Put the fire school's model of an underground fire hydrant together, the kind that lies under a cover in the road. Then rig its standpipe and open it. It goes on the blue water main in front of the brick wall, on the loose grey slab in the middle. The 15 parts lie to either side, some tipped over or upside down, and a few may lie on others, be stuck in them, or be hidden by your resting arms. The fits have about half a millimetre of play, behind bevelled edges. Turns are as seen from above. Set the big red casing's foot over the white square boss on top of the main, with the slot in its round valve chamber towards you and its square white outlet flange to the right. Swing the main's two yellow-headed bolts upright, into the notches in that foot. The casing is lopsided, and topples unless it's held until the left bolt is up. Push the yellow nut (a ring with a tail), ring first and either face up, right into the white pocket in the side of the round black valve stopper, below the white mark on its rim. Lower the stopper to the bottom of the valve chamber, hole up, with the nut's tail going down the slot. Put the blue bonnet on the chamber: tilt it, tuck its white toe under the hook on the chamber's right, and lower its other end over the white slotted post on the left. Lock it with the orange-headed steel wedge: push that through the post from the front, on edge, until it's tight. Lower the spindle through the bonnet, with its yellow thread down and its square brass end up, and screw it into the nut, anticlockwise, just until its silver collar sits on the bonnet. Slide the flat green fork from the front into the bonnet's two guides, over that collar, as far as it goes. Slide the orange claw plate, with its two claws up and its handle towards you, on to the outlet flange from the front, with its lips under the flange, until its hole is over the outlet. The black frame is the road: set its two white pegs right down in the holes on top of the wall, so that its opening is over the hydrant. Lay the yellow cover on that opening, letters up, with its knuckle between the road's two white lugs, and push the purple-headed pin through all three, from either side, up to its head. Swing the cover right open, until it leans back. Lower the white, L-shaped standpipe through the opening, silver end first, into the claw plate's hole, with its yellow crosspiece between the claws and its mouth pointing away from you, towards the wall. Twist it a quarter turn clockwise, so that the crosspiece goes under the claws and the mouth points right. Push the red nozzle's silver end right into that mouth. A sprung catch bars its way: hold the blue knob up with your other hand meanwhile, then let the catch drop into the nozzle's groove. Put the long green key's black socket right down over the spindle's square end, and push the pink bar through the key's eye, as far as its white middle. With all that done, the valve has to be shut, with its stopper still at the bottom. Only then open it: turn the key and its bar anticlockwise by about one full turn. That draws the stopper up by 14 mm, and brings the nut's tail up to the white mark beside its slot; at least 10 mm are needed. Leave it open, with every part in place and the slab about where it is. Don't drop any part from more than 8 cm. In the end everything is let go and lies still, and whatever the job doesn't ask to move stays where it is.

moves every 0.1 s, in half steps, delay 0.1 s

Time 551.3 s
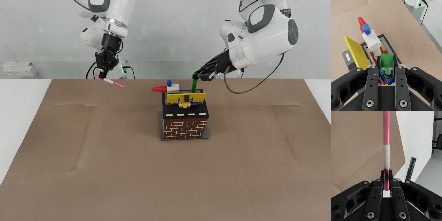C552 R441637404470568434471427438011e381580535 L534633402437572529544503590023e610576498

R664492582506504501490 L499504498
R669494575506504501490 L499504498
R676498562508504501490 L499504498
R681500551508506501490 L499504498
R671504523508506501490 L499504498
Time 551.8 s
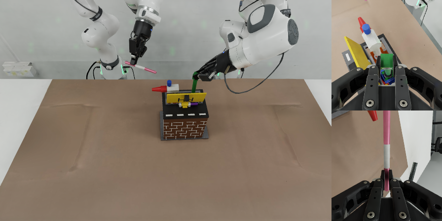C552 R472633420470567433471426439011e393576529 L534633402437572529544503590023e610576498

R662508499508506501490 L499504498
R633512479510506500490 L499504498
R609514467510506500490 L499504498
R582514468510506500490 L499504498
R567510475509504498490 L499504498
